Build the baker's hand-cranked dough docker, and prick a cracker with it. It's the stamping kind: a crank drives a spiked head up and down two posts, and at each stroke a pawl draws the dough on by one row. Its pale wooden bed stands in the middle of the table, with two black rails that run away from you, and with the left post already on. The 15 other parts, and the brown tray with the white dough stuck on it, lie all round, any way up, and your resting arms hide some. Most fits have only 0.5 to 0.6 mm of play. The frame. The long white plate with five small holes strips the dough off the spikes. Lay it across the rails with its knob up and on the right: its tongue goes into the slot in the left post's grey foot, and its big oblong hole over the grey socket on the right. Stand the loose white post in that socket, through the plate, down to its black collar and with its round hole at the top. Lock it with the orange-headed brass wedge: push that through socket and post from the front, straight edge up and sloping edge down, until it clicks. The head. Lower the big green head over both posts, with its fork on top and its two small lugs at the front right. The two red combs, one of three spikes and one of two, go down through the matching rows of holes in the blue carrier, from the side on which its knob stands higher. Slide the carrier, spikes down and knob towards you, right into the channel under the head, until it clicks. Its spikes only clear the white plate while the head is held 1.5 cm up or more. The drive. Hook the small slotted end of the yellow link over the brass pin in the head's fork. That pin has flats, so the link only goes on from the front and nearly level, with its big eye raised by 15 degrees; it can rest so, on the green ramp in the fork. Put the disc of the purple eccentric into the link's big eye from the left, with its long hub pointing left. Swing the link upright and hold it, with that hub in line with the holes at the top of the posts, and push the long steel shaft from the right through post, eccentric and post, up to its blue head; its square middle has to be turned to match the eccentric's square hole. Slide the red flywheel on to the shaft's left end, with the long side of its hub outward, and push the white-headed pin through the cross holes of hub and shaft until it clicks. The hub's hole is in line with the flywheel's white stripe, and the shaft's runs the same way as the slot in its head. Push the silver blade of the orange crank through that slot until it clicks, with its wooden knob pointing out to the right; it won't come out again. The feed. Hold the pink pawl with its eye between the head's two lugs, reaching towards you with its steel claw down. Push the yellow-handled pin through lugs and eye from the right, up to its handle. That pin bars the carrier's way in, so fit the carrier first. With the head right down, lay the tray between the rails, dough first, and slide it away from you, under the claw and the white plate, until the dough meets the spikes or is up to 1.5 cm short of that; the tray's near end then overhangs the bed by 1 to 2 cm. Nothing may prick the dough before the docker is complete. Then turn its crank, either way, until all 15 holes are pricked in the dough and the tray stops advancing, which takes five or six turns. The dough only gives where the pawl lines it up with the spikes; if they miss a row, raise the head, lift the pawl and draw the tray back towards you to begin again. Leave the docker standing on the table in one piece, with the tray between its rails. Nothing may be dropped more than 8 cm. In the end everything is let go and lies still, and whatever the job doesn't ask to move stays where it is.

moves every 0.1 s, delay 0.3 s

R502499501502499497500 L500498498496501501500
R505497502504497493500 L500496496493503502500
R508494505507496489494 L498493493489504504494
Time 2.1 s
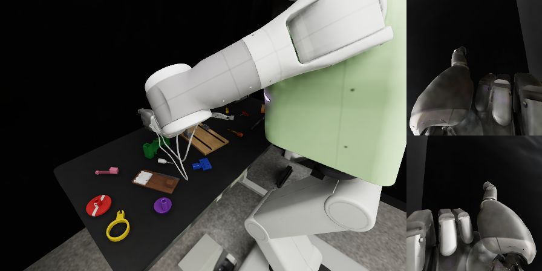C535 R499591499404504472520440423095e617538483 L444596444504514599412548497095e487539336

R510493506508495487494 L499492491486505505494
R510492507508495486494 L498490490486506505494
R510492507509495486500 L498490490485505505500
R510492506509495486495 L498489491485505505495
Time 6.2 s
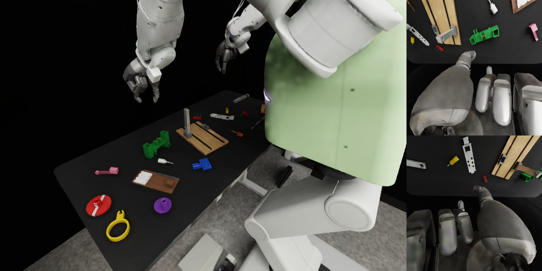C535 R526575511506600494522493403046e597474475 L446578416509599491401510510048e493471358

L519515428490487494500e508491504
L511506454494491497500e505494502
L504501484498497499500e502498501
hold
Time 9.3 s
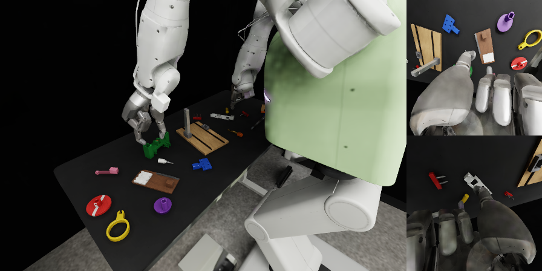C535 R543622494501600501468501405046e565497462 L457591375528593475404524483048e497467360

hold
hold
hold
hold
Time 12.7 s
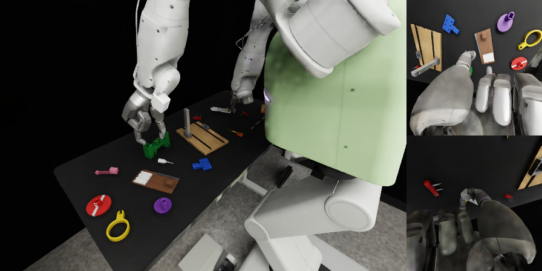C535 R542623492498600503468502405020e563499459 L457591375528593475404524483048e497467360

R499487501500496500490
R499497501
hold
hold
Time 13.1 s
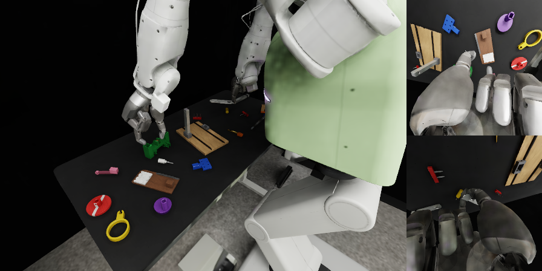C535 R542610492497600501479500402020e565486458 L457591375528593475404524483048e497467360

R498500499500499500490e500500501
R493503496499495500490e500503501
R487507492499491500490e499506502
R482510488499487499490e498510503
R479512485499484499490e498512503
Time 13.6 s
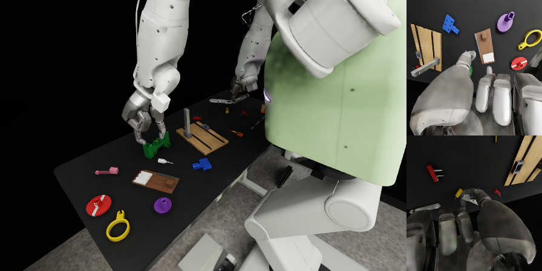C535 R541610492498600501482500402020e565486458 L457591375528593475404524483048e497467360

R477514483499482499490e497514503
R475515481499481499490e497515503
R474514479500480499490e498516503
R475513479501480499490e498516503
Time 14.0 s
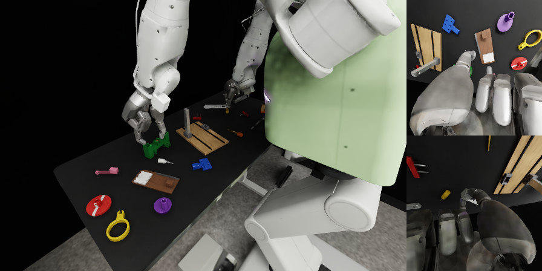C535 R532615486499600499504499400020e565490459 L457591375528593475404524483048e497467360

R476513480501480500490e498516502
R477512481501481501490e499516502
R480510483502484501490e499514502
R483507486503486501490e499513501
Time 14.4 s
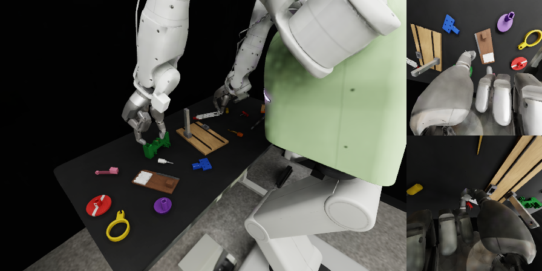C535 R521620477500600499535499406020e564497460 L457591375528593475404524483048e497467360

R486506488502488501490e500510501
R490504492502492500490e500508501
R495502496501496500490e500504501
R499501498e500502500
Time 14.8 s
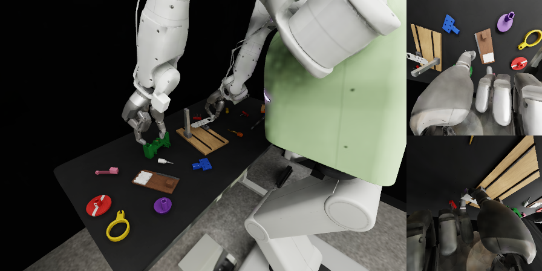C535 R512624470498600503557503418020e563503460 L457591375528593475404524483048e497467360

hold
hold
hold
hold
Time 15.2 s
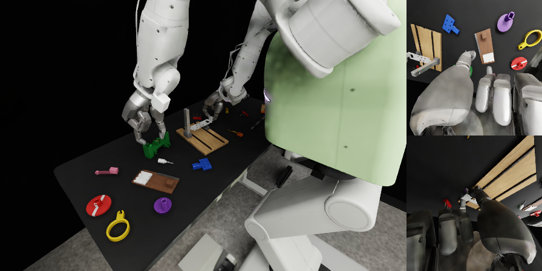C535 R510625468498600504561504421020e563505460 L457591375528593475404524483048e496468360

L504506507503500498500e497504499
L516520525510500494500e490514498
L530535546520499490500e482526497
L540541561527496487500e477537494
L543538569531493486500e475546490
L537530568534489488500e476552486
L525520560533484490500e480554482
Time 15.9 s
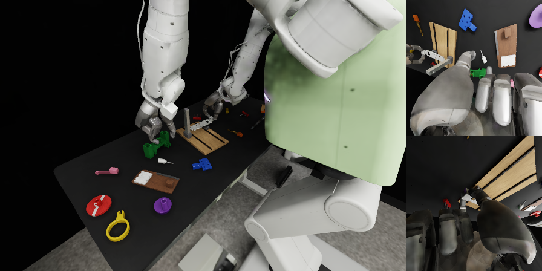C535 R510625468498600504561504421020e563505460 L467602391538592496408538490048e491475358

L509512546530481493500e485552478
L494508530525480496500e490547477
L486506515519481499500e495539478
L484504505513485500500e498528482
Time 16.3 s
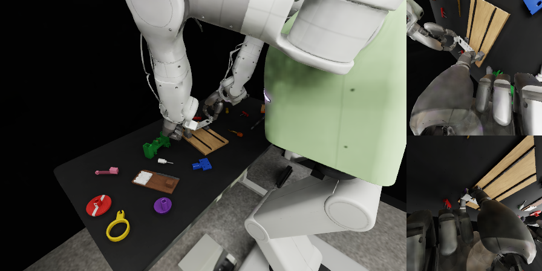C535 R510625468498600504561504421020e563505460 L480612420547574549417555497048e482496352

L488503500506491500500e499516489
L495502499502496501500e500506496
hold
hold
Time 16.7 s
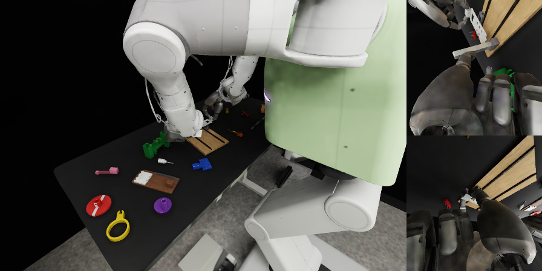C535 R510625468498600504561504421020e563505460 L474613427532557576419558492048e480511344

hold
hold
R499502500
R499504500499499501490
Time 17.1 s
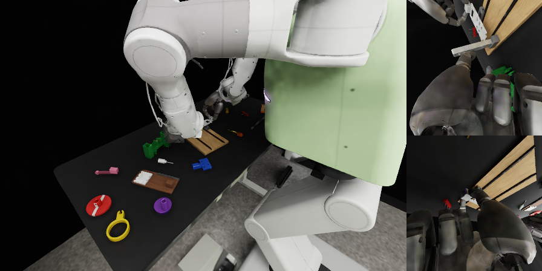C535 R510625468498600504561504421020e563505461 L474614427530556577418557491048e480513343

R500505500
R500504501
R499503500
R500503499499500500490
R500503499
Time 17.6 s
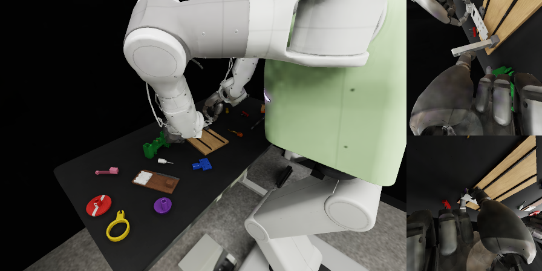C535 R510627468497600503562504422020e563506461 L474614427530556577418557491048e480513343

R500503500
R500503500499500500490
R499503500498500501490
R499503500
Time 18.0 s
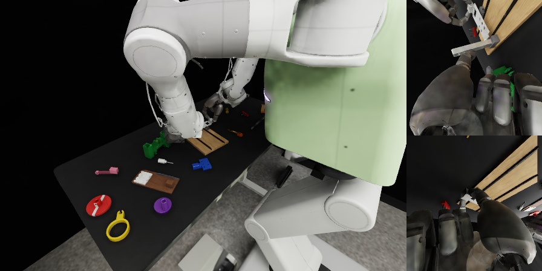C535 R510628468497600502562504422020e563508461 L474614427530556577418557491048e480513343

R500504500
R500504499499499500490
R499503499
hold
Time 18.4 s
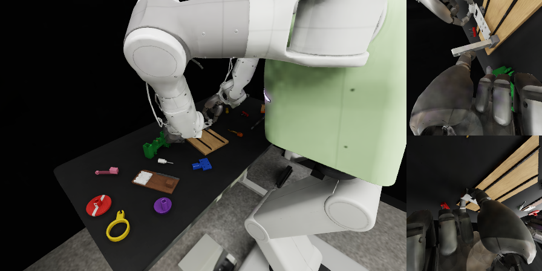C535 R509629468496600500562503422020e564509462 L474614427530556577418557491048e480513343

hold
Re503502504
Re503502504
hold
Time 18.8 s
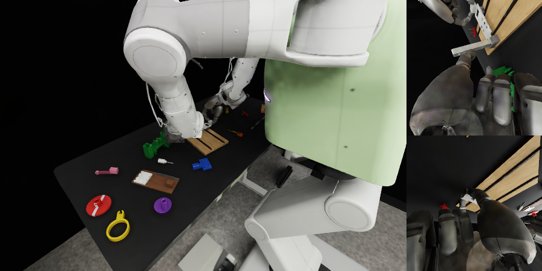C535 R509630468496600500563502422020e564510462 L474614427530556577418557491048e480513343

hold
hold
hold
R500500501
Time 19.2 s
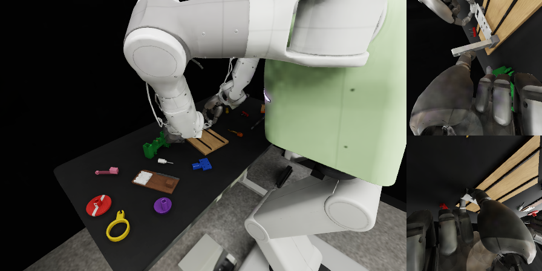C535 R509630468496600500563502422020e564510463 L474614427530556577418557491048e480513343

R501501501499500501490
hold
hold
hold
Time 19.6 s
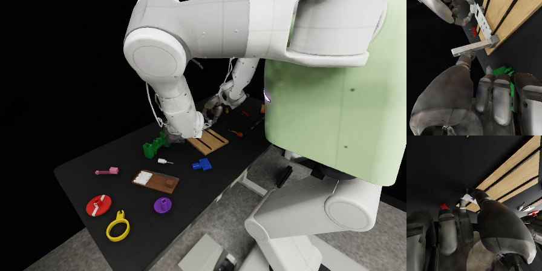C535 R509630468496600499563502422020e565511463 L474614427530556577418557491048e480513343

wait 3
R499500499
R498500498500501500490
R497500498
R497500497
R498499497
R500500500
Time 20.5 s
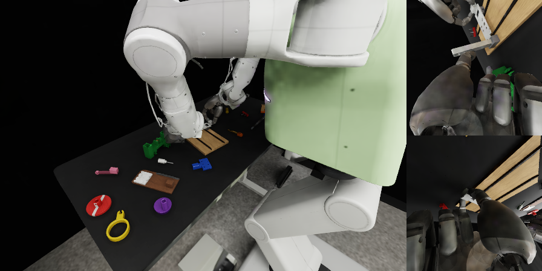C535 R509630468495600499562502422020e565511463 L474614427530556577418557491048e480513343

hold
hold
hold
hold
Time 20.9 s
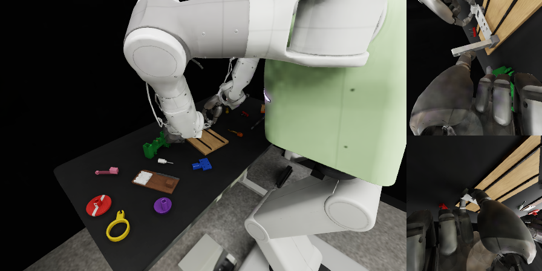C535 R509630468496600499562502421020e565511463 L474614427530556577418557491048e480513343

R498500498
R497499497501499500490
R500500500500500500490
hold
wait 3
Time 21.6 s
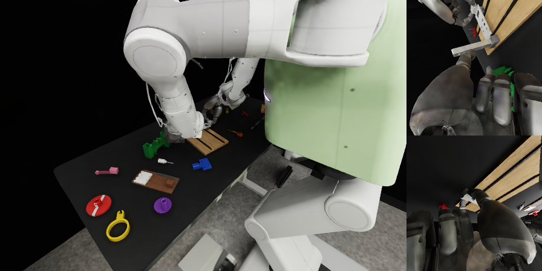C535 R509630468496600499562502421020e564511463 L474614427530556577418557491048e480513343

R500499500501500499490
R502498501502499499490
R501498502
R500499502
hold
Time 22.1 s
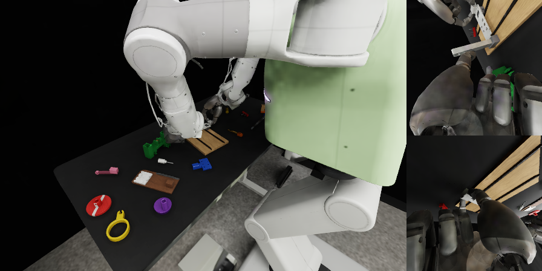C535 R509630467496600500562502422020e564511462 L474614427530556577418557491048e480513343

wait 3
R499500500
R498500498
R497500497
R497500498499501499490
R498500498
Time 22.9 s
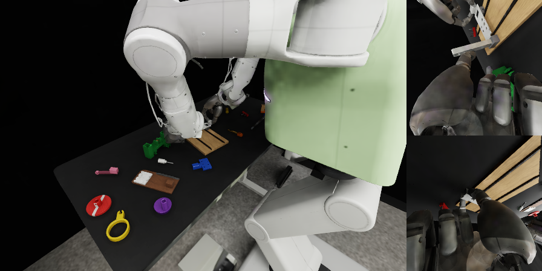C535 R509630468496600501563503422020e564510462 L474614427530556577418557491048e480513343

R498501498
R497501498
R497501497500499501490
R498501498
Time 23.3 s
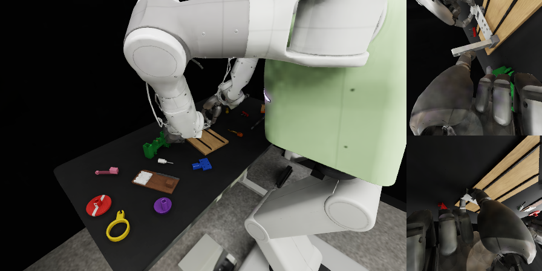C535 R508630467497600500562502422020e564511462 L474614427530556577418557491048e480513343

hold
hold
hold
hold
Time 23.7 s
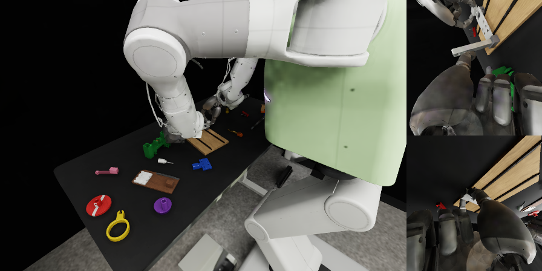C535 R507630466497600500562502422020e564511461 L474614427530556577418557491048e480513343

R500499499500500500514
R500499499500500500510
R501499500500500500515
R503498501500500500509
R503493502500500500505
R501490502
R500486501
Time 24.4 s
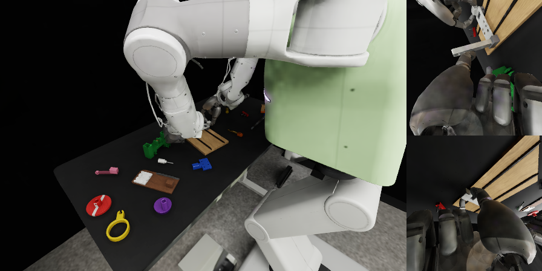C535 R507630466497600500563502422030e564510461 L474614427530556577418557491048e480513343

R501484501
R500482502
R501481501
R501485501
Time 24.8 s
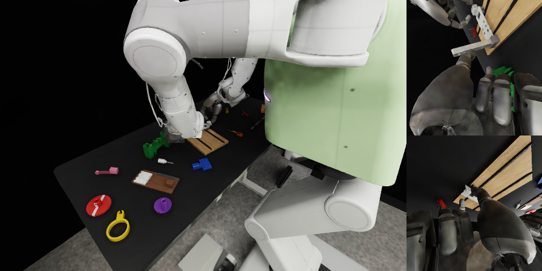C535 R508625466496600500563502423032e564506462 L474614427530556577418557491048e480513343

R500490502
R501495502
R501499501
hold
